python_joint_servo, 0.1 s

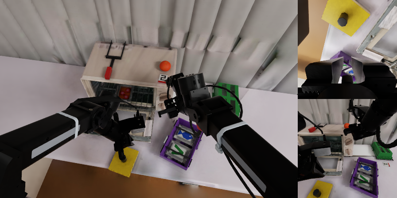R joints 25 98 73 -26 1 -3, 411 -50 209, 56 24 -79, -46 89 -5, 40. L joints -18 93 54 -38 24 51, 278 95 128, 5 -46 -88, 93 35 -13, 16. Camera 47 -2 793, 53 8 -84, 14 -99 0
right.servo_j([0.439, 1.702, 1.271, -0.457, 0.024, -0.049])
right.gripper.move(0.040)
left.servo_j([-0.308, 1.617, 0.939, -0.667, 0.419, 0.883])
left.gripper.move(0.016)

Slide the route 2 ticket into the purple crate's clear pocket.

right.servo_j([0.516, 1.779, 1.412, -0.496, 0.197, 0.172])
left.servo_j([-0.263, 1.538, 0.881, -0.645, 0.407, 0.730])
